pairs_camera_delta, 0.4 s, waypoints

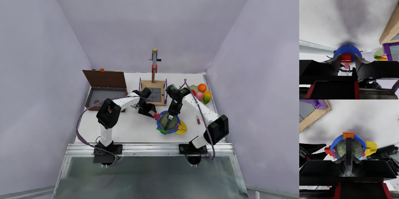R 164 101 888, 3 39 92, 90 39 -19, 18. L 29 117 966, 40 61 69, 45 -78 43, 47. Camera 973, 2 -50 -87

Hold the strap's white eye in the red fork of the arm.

R: grip=-18 | L: position x=-8 y=-8 z=-18 rotation rx=-1.4 ry=+1.1 rz=-0.2 grip=+1
